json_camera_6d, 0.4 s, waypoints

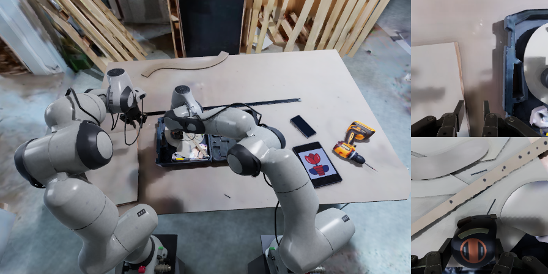R -169 -22 1280, -19 55 81, 8 83 -55, 59. L -355 -59 1175, 1 56 83, 100 -7 3, 30. Camera 1122, -2 -56 -83
{"right": {"position": [-0.169, -0.022, 1.280], "rotation": [0.979, 0.044, 0.201, 0.075, 0.832, -0.550], "gripper": 0.059}, "left": {"position": [-0.355, -0.059, 1.175], "rotation": [-0.074, -0.823, 0.563, 0.997, -0.070, 0.030], "gripper": 0.030}}

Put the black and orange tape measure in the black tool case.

{"right": {"position": [-0.170, -0.021, 1.278], "rotation": [0.980, 0.043, 0.195, 0.075, 0.826, -0.559], "gripper": 0.086}, "left": {"position": [-0.355, -0.059, 1.175], "rotation": [-0.074, -0.822, 0.564, 0.997, -0.070, 0.029], "gripper": 0.030}}
